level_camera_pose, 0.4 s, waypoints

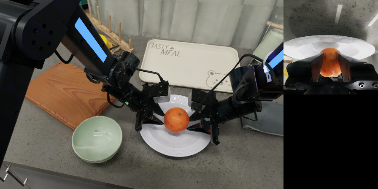R 146 541 369, -67 73 13, -18 0 -98, 30. L 55 531 383, 72 68 -13, 16 3 99, 30. Camera 587, 0 74 67, 100 0 0
R536635342433573513482500402030 L514633346572568487516503599030

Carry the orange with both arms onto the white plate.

R535636342427568512482498402029 L515636346573567487517501599030
